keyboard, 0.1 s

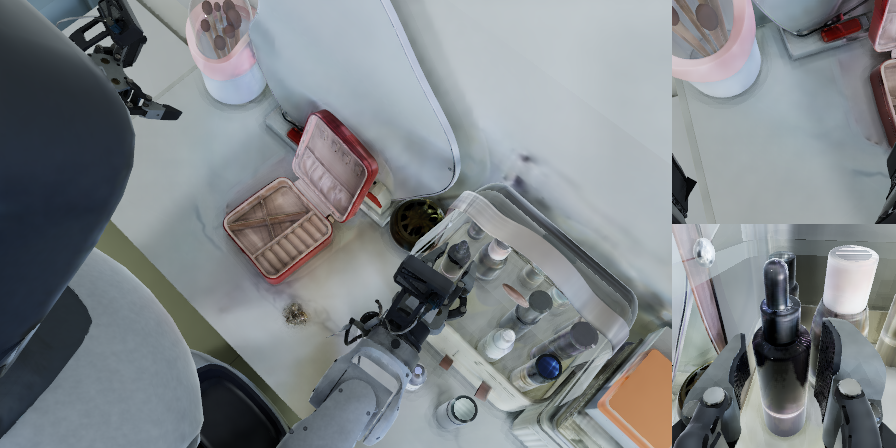R 172 831 273, 60 0 80, 80 0 -60, 40. L -261 796 541, 71 58 40, 50 -1 -87, 121. Camera 1021, 0 93 36, 100 0 0

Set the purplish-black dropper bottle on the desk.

R> x2
